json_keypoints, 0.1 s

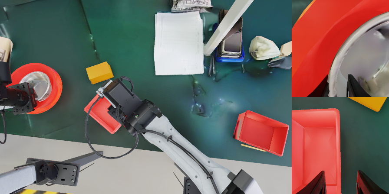R 279 73 114, 23 44 -87, 84 -54 -6, 37. L 264 405 72, 13 7 -99, 92 36 14, 20. Camera 176 -39 750, 21 2 -98, 11 -99 0
{"right": {"points": [251.5, 20.2, 218.4, 255.1, 88.8, 116.0, 302.5, 58.0, 112.6]}, "left": {"points": [248.8, 396.7, 190.6, 282.3, 411.8, 74.6, 245.7, 397.4, 69.0]}}

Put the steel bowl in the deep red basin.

{"right": {"points": [258.6, 38.8, 186.0, 261.8, 107.9, 83.8, 310.1, 76.4, 80.3]}, "left": {"points": [248.8, 396.7, 190.6, 284.3, 412.6, 74.9, 243.7, 396.6, 68.7]}}
